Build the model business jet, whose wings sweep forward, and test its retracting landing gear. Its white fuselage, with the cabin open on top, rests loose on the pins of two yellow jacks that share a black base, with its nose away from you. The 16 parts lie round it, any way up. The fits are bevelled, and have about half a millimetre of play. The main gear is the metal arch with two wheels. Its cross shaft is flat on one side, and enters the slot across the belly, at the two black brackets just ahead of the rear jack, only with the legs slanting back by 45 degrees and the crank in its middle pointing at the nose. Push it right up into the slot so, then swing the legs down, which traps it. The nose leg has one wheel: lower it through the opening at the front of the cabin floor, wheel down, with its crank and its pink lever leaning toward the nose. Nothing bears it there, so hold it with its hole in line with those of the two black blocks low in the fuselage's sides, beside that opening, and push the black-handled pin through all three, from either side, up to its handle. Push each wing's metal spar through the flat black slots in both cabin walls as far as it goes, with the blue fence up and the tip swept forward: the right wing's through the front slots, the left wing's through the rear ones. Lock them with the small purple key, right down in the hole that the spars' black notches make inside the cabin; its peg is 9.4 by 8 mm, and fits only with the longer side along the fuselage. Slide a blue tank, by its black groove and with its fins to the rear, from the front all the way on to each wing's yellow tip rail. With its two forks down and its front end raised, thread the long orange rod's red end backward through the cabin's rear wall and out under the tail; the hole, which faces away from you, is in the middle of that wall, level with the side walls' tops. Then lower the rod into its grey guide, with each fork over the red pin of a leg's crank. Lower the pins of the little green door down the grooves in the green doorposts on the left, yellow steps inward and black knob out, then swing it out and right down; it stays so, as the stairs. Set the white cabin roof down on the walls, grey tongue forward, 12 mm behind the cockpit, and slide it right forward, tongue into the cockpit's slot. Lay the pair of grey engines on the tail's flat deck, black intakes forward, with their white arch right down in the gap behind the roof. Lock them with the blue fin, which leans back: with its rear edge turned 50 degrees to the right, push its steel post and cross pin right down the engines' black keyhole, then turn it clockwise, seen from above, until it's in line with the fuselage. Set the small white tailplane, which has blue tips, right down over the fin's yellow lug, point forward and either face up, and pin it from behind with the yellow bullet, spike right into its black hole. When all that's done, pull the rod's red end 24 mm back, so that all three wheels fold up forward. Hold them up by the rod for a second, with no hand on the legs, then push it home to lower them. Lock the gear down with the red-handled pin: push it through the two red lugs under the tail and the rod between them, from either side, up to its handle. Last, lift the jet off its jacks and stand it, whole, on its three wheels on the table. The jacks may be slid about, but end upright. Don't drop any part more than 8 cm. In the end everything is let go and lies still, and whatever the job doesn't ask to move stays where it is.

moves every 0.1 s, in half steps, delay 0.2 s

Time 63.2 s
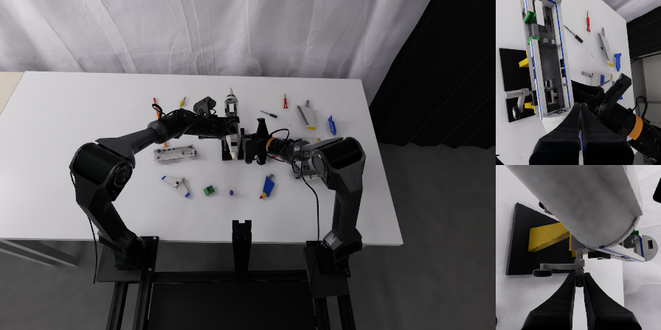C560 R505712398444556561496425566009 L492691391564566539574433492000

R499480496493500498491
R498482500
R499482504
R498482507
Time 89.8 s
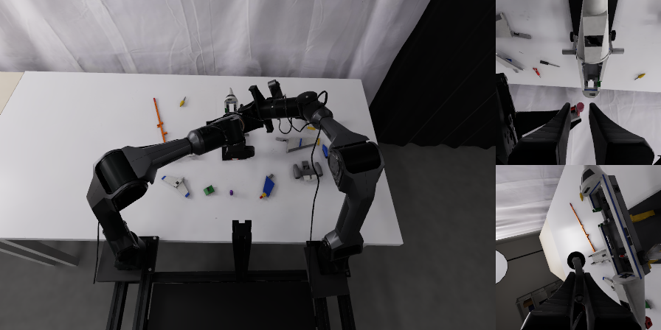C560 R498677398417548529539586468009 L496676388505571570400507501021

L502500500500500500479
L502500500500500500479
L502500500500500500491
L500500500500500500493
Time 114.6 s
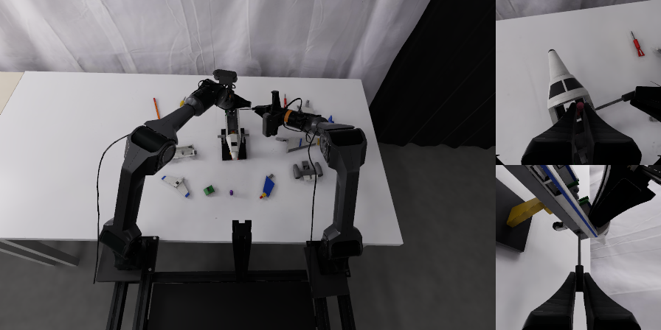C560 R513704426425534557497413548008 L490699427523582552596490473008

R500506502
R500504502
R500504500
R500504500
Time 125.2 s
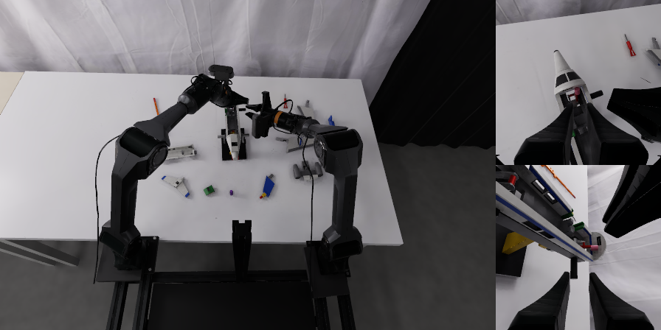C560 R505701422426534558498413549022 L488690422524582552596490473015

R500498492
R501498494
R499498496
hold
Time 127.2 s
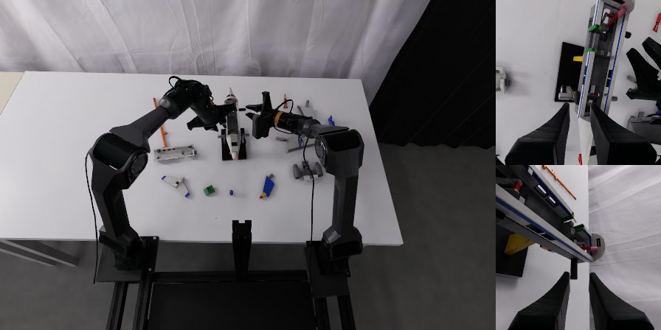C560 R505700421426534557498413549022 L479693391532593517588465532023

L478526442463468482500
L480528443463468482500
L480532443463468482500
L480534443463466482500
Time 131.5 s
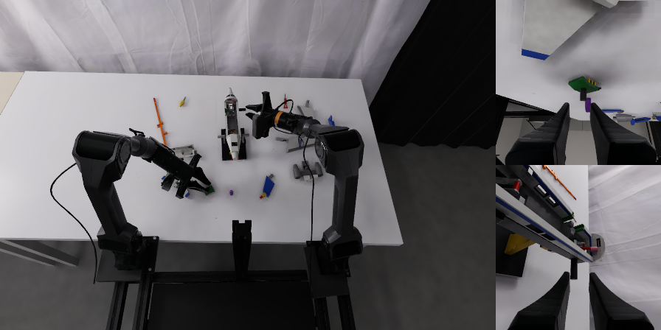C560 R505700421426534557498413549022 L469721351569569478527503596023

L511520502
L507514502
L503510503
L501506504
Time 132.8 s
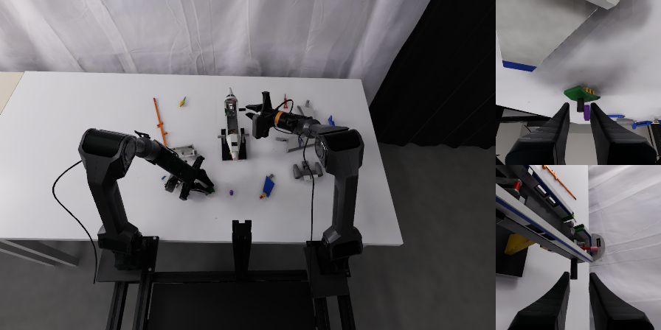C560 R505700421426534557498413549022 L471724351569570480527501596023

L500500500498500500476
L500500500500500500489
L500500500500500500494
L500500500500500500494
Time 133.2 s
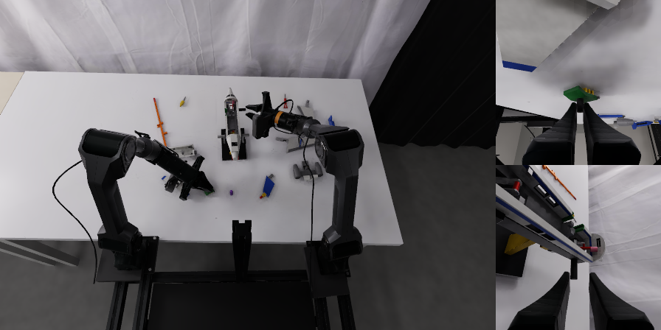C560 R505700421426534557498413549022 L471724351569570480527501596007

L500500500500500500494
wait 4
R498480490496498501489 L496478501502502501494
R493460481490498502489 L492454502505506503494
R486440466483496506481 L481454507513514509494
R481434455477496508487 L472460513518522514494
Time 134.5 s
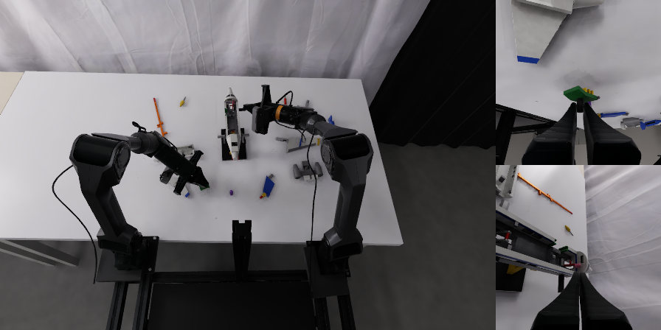C560 R502687412421537549501421562000 L465718354558579479542493591007

R463508416456488515500 L446474540533528527494
R461512415456488515500 L444472548534526529494
R461512415457488517500 L441474555536524530494
R464510420461490516500 L441478562536524530494
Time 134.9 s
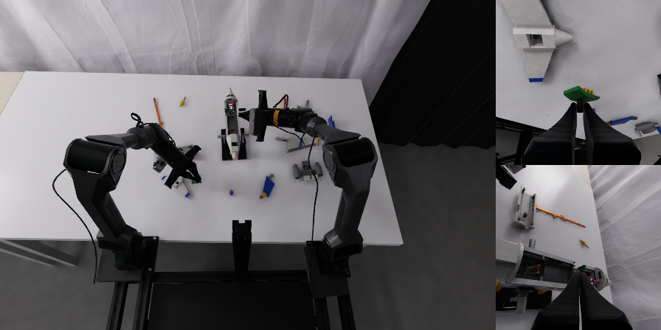C560 R497688401417541538503436577000 L458716358545588483556487582007

R468508425464490515500 L441480563538524530494
R478504452478492509500 L444484567540524529494
R488500474489496505500 L445486571540524529494
R495498489 L448490576541526527494
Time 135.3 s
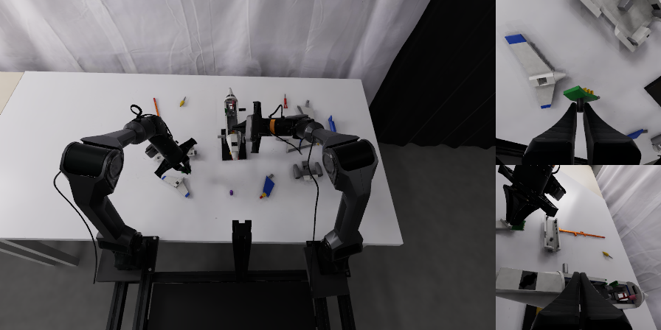C560 R492689390413541526504453588000 L449714366528596493569485570007

R499498494 L451490580541528527494
R497498495 L458488582541530527494
R497500495 L460486584541530527494
R497500495 L467484584539532526494
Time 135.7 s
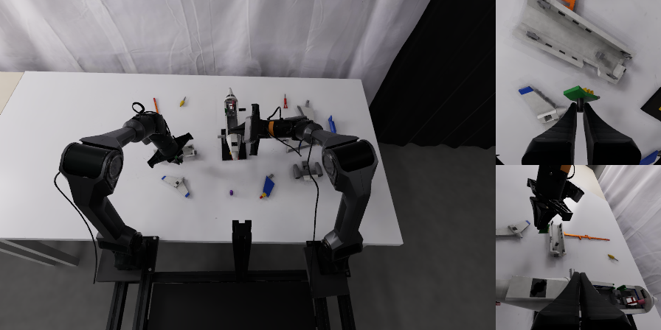C560 R492689389412541525504454589000 L441714378513598512582483554007

L471482583539532526494
L476478582539534526494
L480474581539534524494
L487468581537536524494
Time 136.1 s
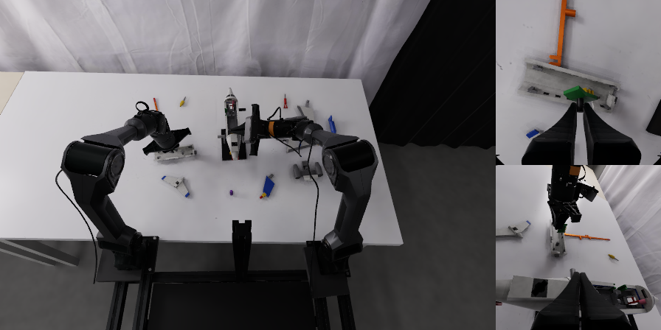C560 R492689389412541525504454589000 L436713390503596529592486536007

L491466582537536524494
L496462579537538524494
L502460578536538522494
L510458574536540522494
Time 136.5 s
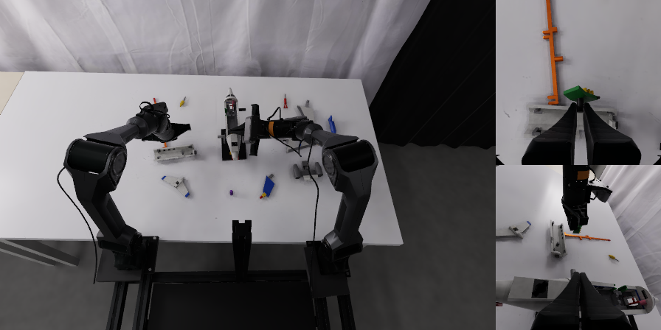C560 R491689389412541525504454589000 L434710401498590545599494516007

L513456573534540523494
L521454569534540521494
L524454566534540521494
L529452561534542521494
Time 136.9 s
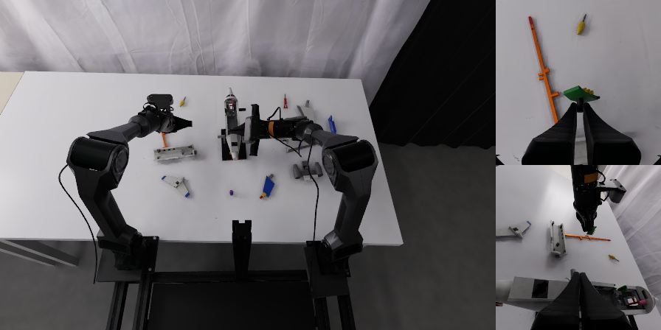C560 R491689389412541525504454589000 L436705411499581558600505495007

L534452558534542521494
L539452552531544519494
L543452549531544519494
L548454544531544517494
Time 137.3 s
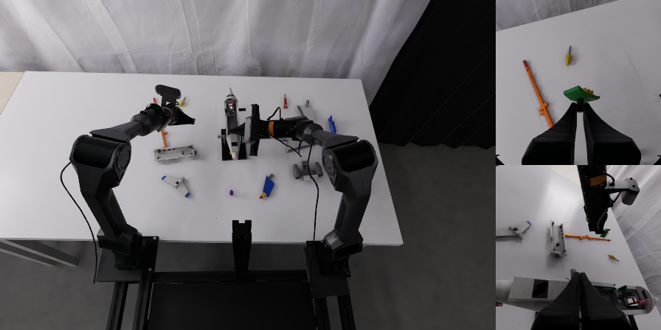C560 R491689389412541525504454589000 L440700419505572569595518474007

L551454539531544517494
L554456534529546518494
L556456530529546520494
L559458523527546518494
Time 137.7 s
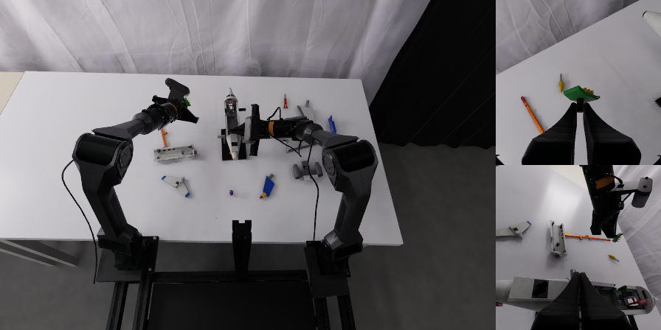C560 R491689389412541525504454589000 L446696424515564575586530458007

L562460518527546518494
L565464513527548516494
L565466507524548515494
L564470501524548515494
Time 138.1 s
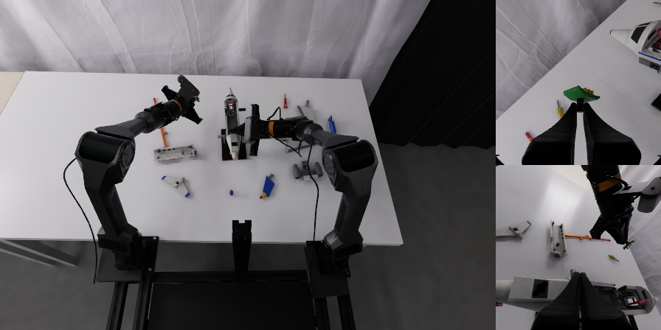C560 R491689389412541525504454589000 L456692427529556577567546441007

L565472497522548515494
L566476490522548515494
L565478487520548516494
L563482481520550516494
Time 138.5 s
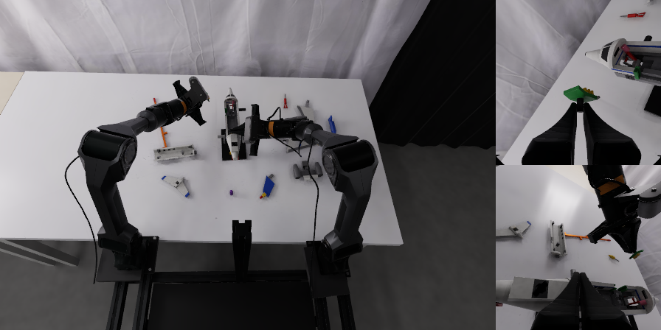C560 R491689389412541525504454589000 L465691427542552574548556433007

L562486477518550514494
L557490472518546514494
L549492472515542511494
L540492476513536509494
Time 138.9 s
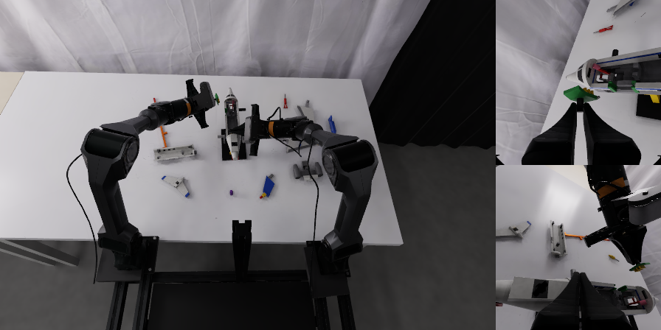C560 R491689389412541525504454589000 L475691423557551564522566428007

L525490486507522504494
L517496492505514503494
L511500495504508501494
L509504496504508501494
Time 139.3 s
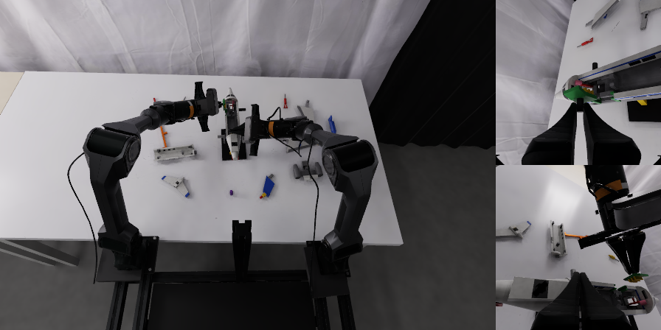C560 R491689389412541525504454589000 L478691420562551559511569428007

L509504496504508499494
L509506496503506497494
L509508494501506498494
L507506494
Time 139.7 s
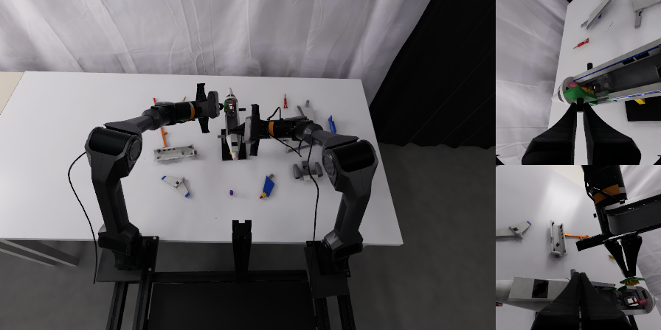C560 R491689389412541525504454589000 L479693420564551557507570429007

L507502494
L505496495
L505494495
L503494495
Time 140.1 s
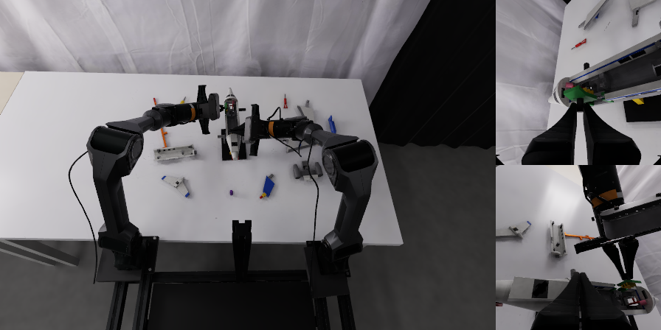C560 R491689389412541525504454589000 L480695420564552557505571430007

L503494495
L503494497
L502494500
L500494500
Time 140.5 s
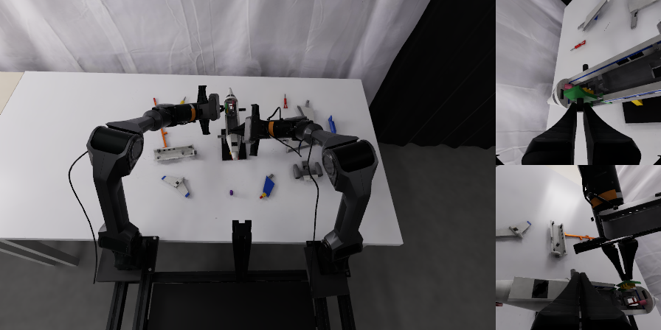C560 R491689389412541525504454589000 L480695419565551556506570429007

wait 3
R500506500 L498498500
R500512502 L497500503
R500516502 L497500503
R499514502 L497500503
R499518502
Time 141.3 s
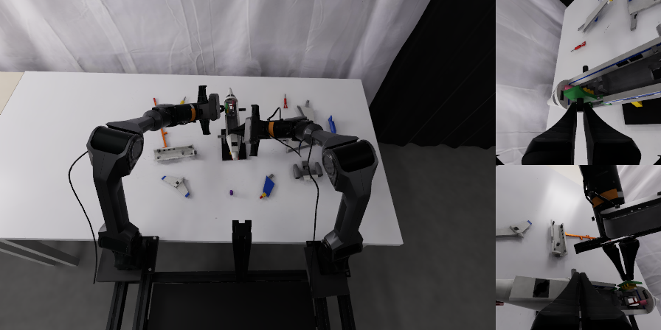C560 R492690388412541525503453588000 L481695419566551556506570429007

R499520502
R499524502
R500524502
R500520502
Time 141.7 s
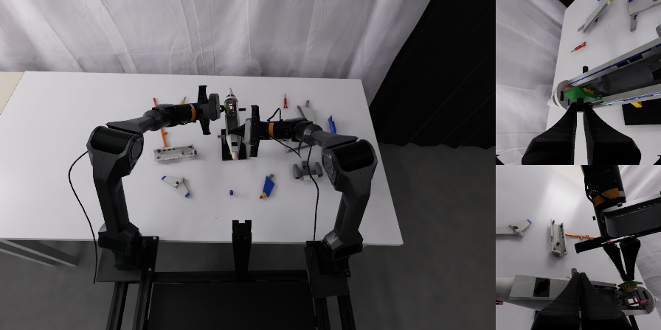C560 R491691388412541525503453588000 L481695419566551556506570429007

R499516502
R499512502
R499512504
R501512504
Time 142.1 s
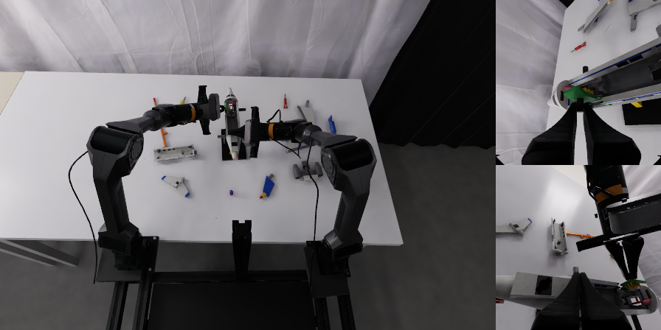C560 R491692388412541525503453588000 L480695419566551556506570429007

R501512504
R499508502
R499504502
hold
hold
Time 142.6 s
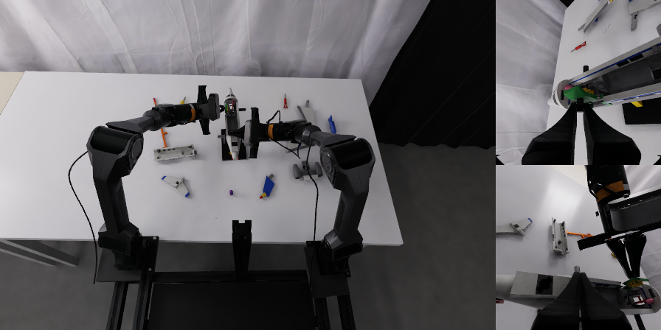C560 R491693388412540525504454589000 L480695419566551556506570429007

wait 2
L500504500
L500510500
L498514500
L498516500
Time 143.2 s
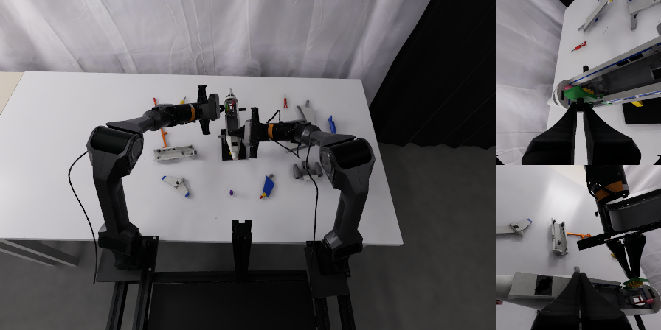C560 R491693389412540525504454589000 L480695419566551556506571430007

L498514500
L500510498
L499508496
L499508496
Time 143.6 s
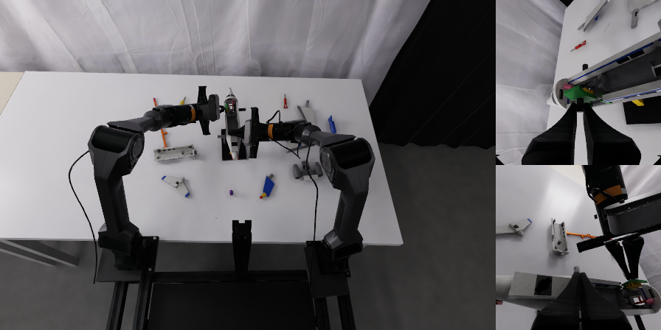C560 R491693389412540525504454589000 L480696420566550556506571430007

L499508496
L499508496
L499508496
L499508496
L499506496
L500506498
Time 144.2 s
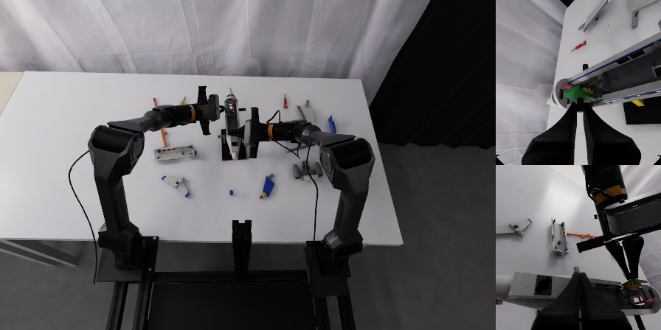C560 R491693389412540525504454589000 L480696420566550556506571430007

L500506498
L500506498
L500506498
L500504498
L500504498
L500504498
L500504498
L500504498
L500504498
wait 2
L500498500
L500494498
L500490498
L500486500
L500482500
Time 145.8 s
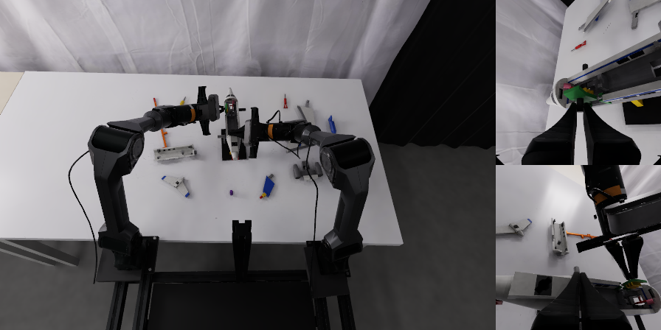C560 R491693389412540525504454589000 L480696419566551556507570429007

L500474502
L501474504
L501474504
L503476503506502501494
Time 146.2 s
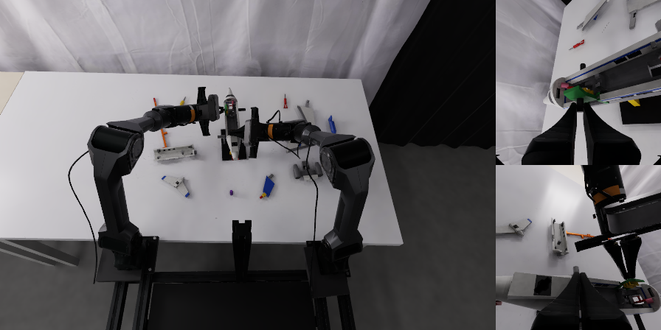C560 R491693389412540525504454589000 L480697419565552555507569427007

L503474503506502501494
L503474503508502500494
L503474503508502500494
L503476503506502499494
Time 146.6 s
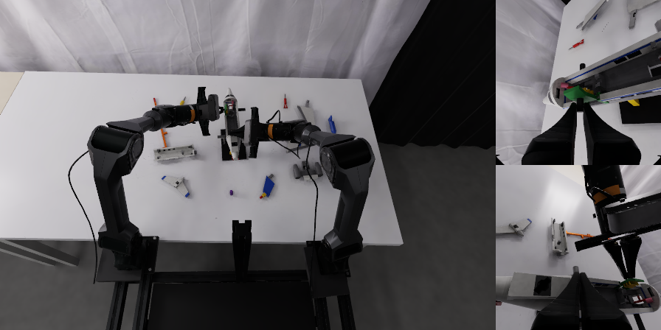C560 R491693389412540525504454589000 L480697419565552555506569428007

L503478503
L503480503
L505482503
L505484503
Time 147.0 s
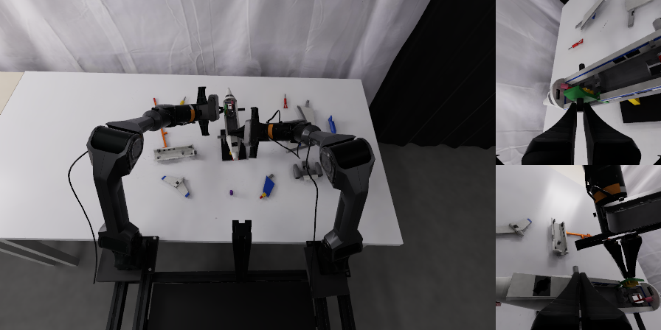C560 R491693389412540525504454589000 L480696419565552555505569428007

L505484503
L503486503
L503488503
hold
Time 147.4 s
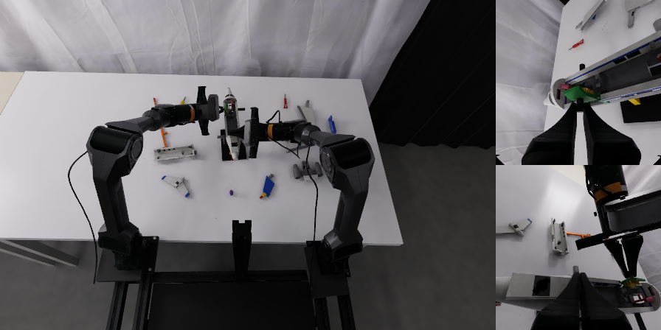C560 R491693389412540525504454589000 L480694419566551556505571429007

L498514500
L498514500
L498514500
L496514499
L492514500
L494514499
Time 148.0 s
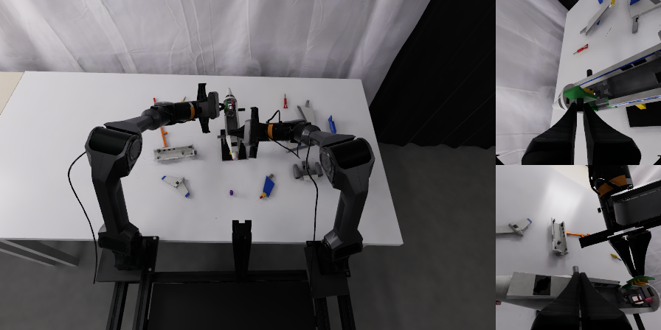C560 R491693389412540525504454589000 L481692419566550556506571430007

L493512498
L493512498
L493510498
L495510497
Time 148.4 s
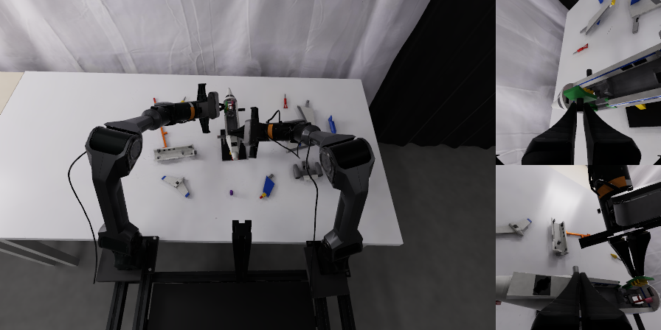C560 R491693389412540525504454589000 L480693419566550556506571430007

L496510499
L496508499
L496506499
L498504499
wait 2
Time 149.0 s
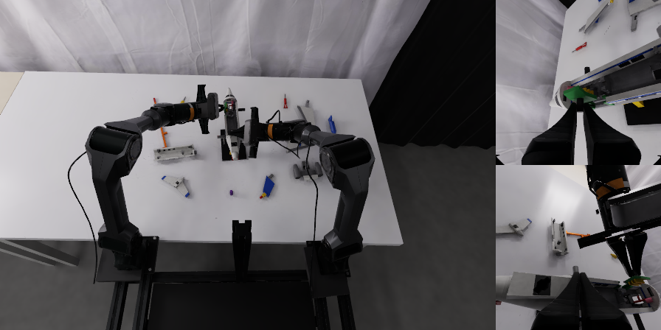C560 R491693389412540525504454589000 L480694419566551556506571429007

hold
L500504500
L500508500
L500508500
L500506500
hold
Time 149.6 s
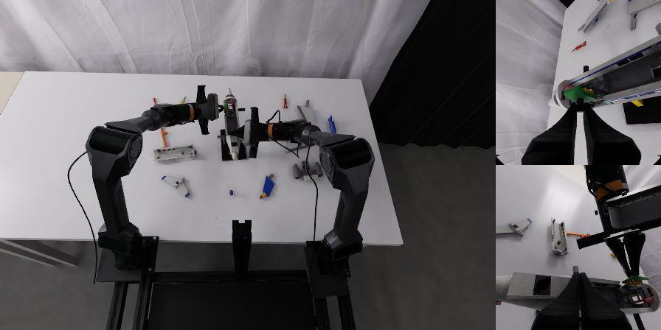C560 R491693389412540525504454589000 L480695419566551556506571429007

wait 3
L502502500
L502506500
L502510500
L503510497
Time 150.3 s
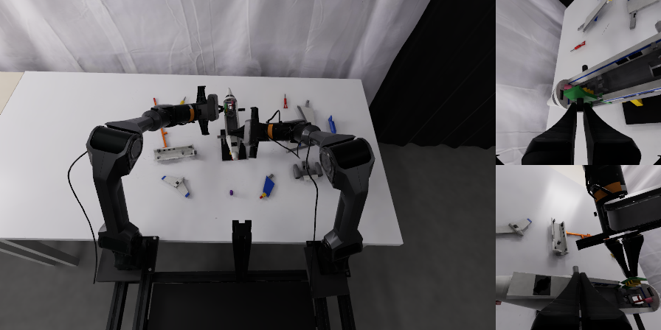C560 R491693389412540525504454589000 L480696419566551556506571429007

L503508497
L503504497
L504504499
L503504497
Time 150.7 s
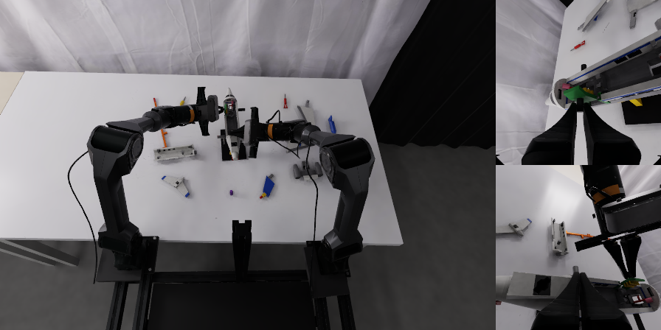C560 R491693389412540525504454589000 L480696419566550556506571430007

L503504497
L503502497
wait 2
L500498500
L500494500
L498492500
L498488500
L499484502
L497480503
